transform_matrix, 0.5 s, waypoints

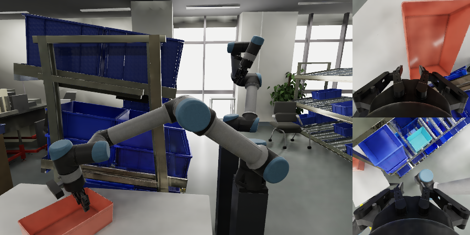R -5 -166 655, 35 -16 -92, -56 -83 -7, 50. L 753 554 179, -4 -25 -97, 80 -58 12, 50. Camera 304 1259 718, 8 -97 -22, -100 -8 0
right matrix: 0.752 -0.560 0.348 -0.005 -0.541 -0.826 -0.160 -0.166 0.377 -0.068 -0.924 0.655; gripper: 0.050
left matrix: 0.593 0.804 -0.044 0.753 0.772 -0.583 -0.252 0.554 -0.228 0.115 -0.967 0.179; gripper: 0.050

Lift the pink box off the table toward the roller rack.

right matrix: 0.743 -0.568 0.353 -0.005 -0.552 -0.819 -0.156 -0.167 0.378 -0.079 -0.923 0.656
left matrix: 0.550 0.835 -0.011 0.769 0.815 -0.540 -0.211 0.589 -0.182 0.107 -0.977 0.144
